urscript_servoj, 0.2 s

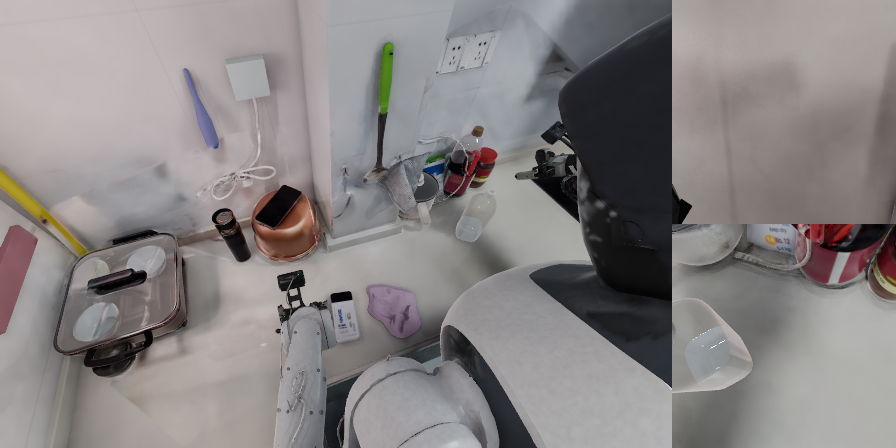R joints -78 -44 124 -105 -22 -28 79, 455 -449 488, 75 31 -58, 38 -92 -1, 121. L joints 109 -52 -91 -129 57 18 -61, 336 309 277, 55 -2 -83, -6 -100 -1, 120. Camera 18 320 1071, 58 -20 -79, -34 -94 -1
servoj([-1.3663, -0.7766, 2.1560, -1.8396, -0.3884, -0.4831, 1.3759]) # right
rq_move(0) # right
servoj([1.9061, -0.9138, -1.5945, -2.2599, 0.9929, 0.3125, -1.0606]) # left
rq_move(1) # left

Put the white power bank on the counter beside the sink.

servoj([1.8557, -0.9364, -1.4750, -2.2784, 1.0592, 0.3477, -1.0729]) # left
rq_move(0) # left
